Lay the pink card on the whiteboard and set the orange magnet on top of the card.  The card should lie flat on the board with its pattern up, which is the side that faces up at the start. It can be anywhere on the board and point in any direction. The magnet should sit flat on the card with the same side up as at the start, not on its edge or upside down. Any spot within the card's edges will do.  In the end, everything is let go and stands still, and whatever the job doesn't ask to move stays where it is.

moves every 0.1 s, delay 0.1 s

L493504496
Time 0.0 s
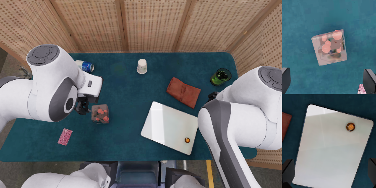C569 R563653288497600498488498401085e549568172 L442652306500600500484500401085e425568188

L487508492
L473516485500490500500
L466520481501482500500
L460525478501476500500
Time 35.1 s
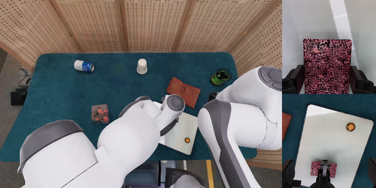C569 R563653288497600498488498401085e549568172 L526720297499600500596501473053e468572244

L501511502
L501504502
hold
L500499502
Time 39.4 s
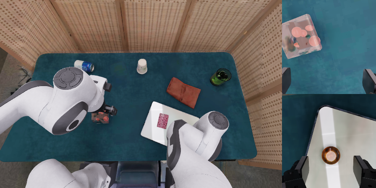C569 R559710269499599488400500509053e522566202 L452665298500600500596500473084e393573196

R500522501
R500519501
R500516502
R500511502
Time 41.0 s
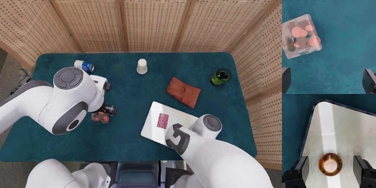C569 R559721269499599488400500510050e537562221 L452665298500600500596500473084e393573196

R500500500500500500481
R500500500500500500490
R500500500501500500482
R500500500500500500490
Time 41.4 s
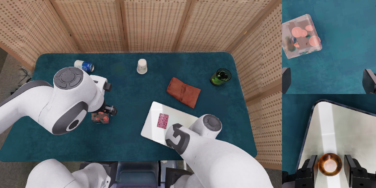C569 R559721269499599488400500510031e537562221 L452665298500600500596500473084e393573196

R500500499500500500491
R500500500500500500494
R500500500500500500494
R500499501500500500494
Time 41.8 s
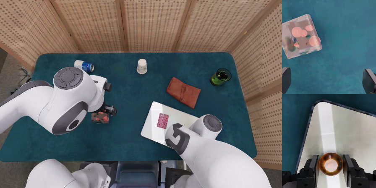C569 R559721269498599488400499510028e536563220 L452665298500600500596500473084e393573196

hold
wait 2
R500498500500500500489
R500497500
R500495500
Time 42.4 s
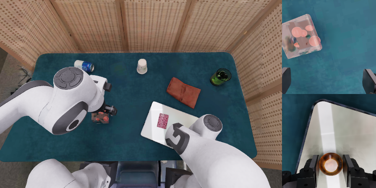C569 R559720269498599488400499510028e535563219 L452665298500600500596500473084e393573196

R500493500
R500491500
R499489500
R500493499e483504486
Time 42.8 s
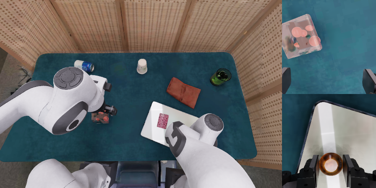C569 R559717269498599488400499510028e530564214 L452665298500600500596500473084e393573196

R500498499e491503494
hold
hold
hold
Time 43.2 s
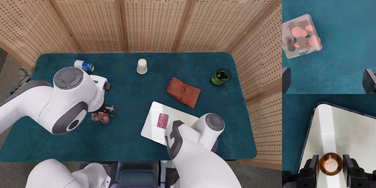C569 R559716269498599488400500510028e526564211 L452665298500600500596500473084e393573196

hold
hold
hold
hold
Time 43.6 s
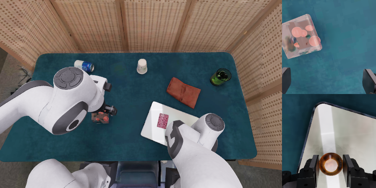C569 R559716269498599488400499510028e526565211 L452665298500600500596500473084e393573196

hold
R496493507
R492486513
R482486530
R475492541
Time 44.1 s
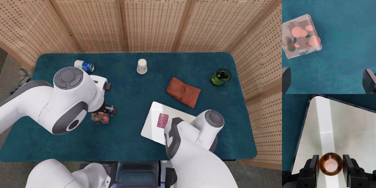C569 R556713273498599489400499509028e525565211 L452665298500600500596500473084e393573196

R466499545
R464501542
R460502524
R456501512e489504503
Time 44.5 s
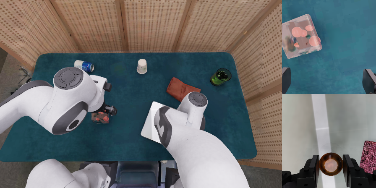C569 R542712291497599489400498509028e528564219 L452665298500600500596500473084e393573196

R465505509e485506505
R472507514
R486513513
R494519506
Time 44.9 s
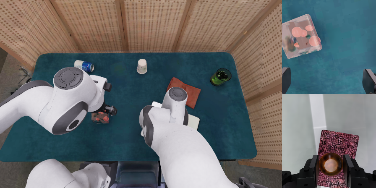C569 R527714297497599489400498510028e524567224 L452665298500600500596500473084e393573196

R500520499
R500514500
R499505501
R502502500
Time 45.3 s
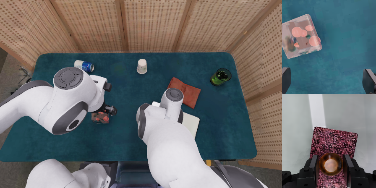C569 R526720297498599488400499510028e519570228 L452665298500600500596500473084e393573196

R502501499
R500501498
R500501498
hold
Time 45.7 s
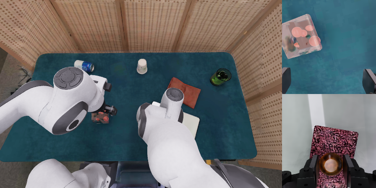C569 R526720297498599488400499509028e519570229 L452665298500600500596500473084e393573196

hold
hold
hold
hold
R501499500500500499519
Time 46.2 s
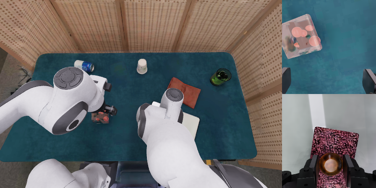C569 R527720297498599488400499509028e519570228 L452665298500600500596500473084e393573196

R500499500500500499519
R500500500500500500519
R501500500500500500511
R501492500
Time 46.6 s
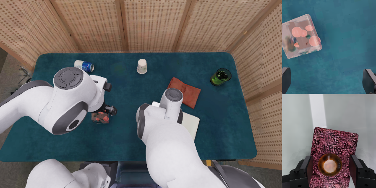C569 R527720297499599488400500510047e520570227 L452665298500600500596500473084e393573196

R500484500
R500468498500500501514
R505458497499500501514
R511450494499500500530
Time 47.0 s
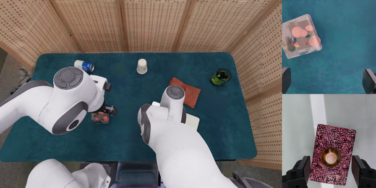C569 R527712298499599489400500509053e523567222 L452665298500600500596500473084e393573196

R516444493499500499522e478503436
R518444493501500499524e470509435
R515449493501500501519e477510445
R512471493500500502511
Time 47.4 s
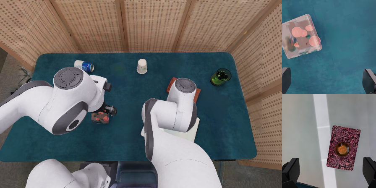C569 R533690295500599489400501510082e520567204 L452665298500600500596500473084e393573196

R511490496
R505495499
R500497499
hold
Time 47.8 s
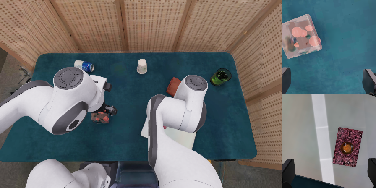C569 R536688295498599488400499510085e518568198 L452665298500600500596500473084e393573196

hold
hold
hold
hold
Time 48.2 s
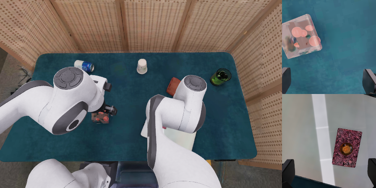C569 R536688294498599488400500510085e518568198 L452665298500600500596500473084e393573196

hold
hold
hold
hold
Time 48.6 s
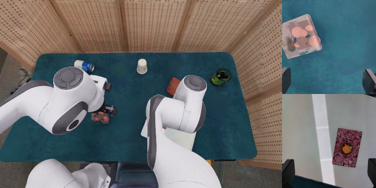C569 R536688294499599488400500510085e518568198 L452665298500600500596500473084e393573196

hold
hold
hold
hold
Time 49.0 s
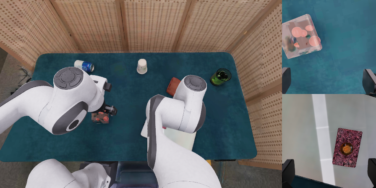C569 R536688294499599488400500510085e518568198 L452665298500600500596500473084e393573196

done
